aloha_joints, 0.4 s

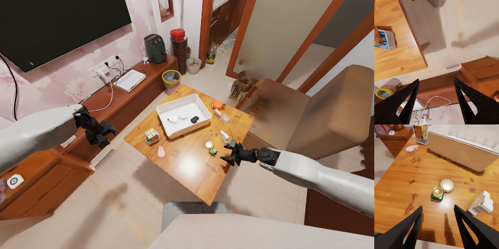R joints -20 -67 64 114 -41 -13 12, 411 -148 73, 36 69 -63, 89 -46 0, 68. L joints 59 81 -83 -99 -23 -29 62, 472 493 140, 1 0 -100, -62 78 -1, 76. Torso joints -345. Base. Head 0 57. Camera 160 62 753, 54 0 -84, -1 -100 0
[1.029, 1.418, -1.457, -1.730, -0.407, -0.503, 1.088, 0.84, -0.345, -1.176, 1.109, 1.995, -0.723, -0.229, 0.203, 0.75, -0.345, 0.000, 0.000, 0.000, 0.000, 0.994]

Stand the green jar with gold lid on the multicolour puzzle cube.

[1.029, 1.418, -1.457, -1.730, -0.407, -0.503, 1.088, 0.86, -0.315, -1.138, 1.105, 1.992, -0.750, -0.261, 0.042, 0.75, -0.345, 0.000, 0.000, 0.000, 0.000, 0.994]
